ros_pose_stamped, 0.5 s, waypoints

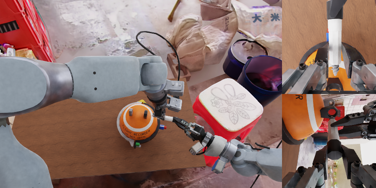R 389 -134 646, 64 77 0, 0 0 100, 22. L 403 -85 654, -6 -21 -98, -96 28 0, 19. Camera 103 31 1381, 50 -4 -87, -8 -100 0
right_pose: {position: {x: 0.3892, y: -0.1339, z: 0.6463}, orientation: {x: 0.241, y: 0.664, z: 0.666, w: 0.238}}
right_gripper: {position: 0.0217}
left_pose: {position: {x: 0.4033, y: -0.0846, z: 0.6543}, orientation: {x: 0.597, y: -0.794, z: 0.066, w: 0.089}}
left_gripper: {position: 0.0188}

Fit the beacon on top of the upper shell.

right_pose: {position: {x: 0.3889, y: -0.1353, z: 0.6438}, orientation: {x: 0.243, y: 0.666, z: 0.665, w: 0.238}}
right_gripper: {position: 0.0000}
left_pose: {position: {x: 0.4053, y: -0.0766, z: 0.6745}, orientation: {x: 0.598, y: -0.794, z: 0.067, w: 0.089}}
left_gripper: {position: 0.0342}
